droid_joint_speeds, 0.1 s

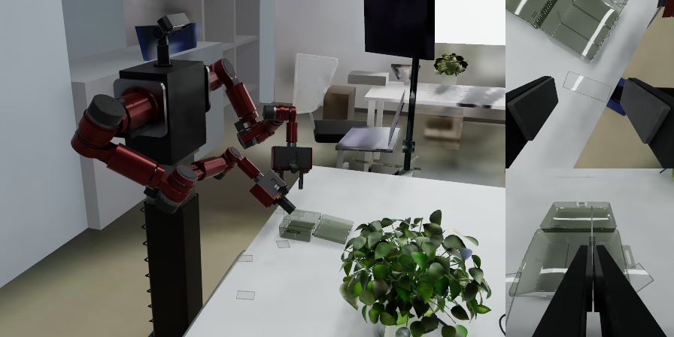R joints 145 -112 -4 57 7 -80 -88, 483 -28 94, 77 0 -64, 0 -100 0, 1. L joints -120 -93 141 -98 -29 93 -1, 439 133 113, 13 -40 -91, -87 -48 9, 63. Camera 946 -1676 866, -32 88 -34, 94 34 0

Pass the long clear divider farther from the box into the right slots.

[0.00, 0.00, 0.00, -0.01, 0.00, 0.01, 0.00, 1.00, 0.12, -0.37, 0.06, 0.20, 0.58, 0.46, -1.54, 0.18]
